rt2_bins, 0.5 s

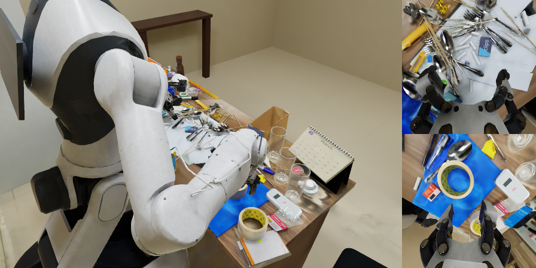R 288 -334 92, 27 21 -94, 61 -79 0, 61. L 381 198 78, 48 -39 -79, -64 -77 0, 120. Camera -190 -734 784, 48 63 -61, 80 -60 0

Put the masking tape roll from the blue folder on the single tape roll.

0 140 155 123 128 127 128 40 128 128 128 128 128 128 0
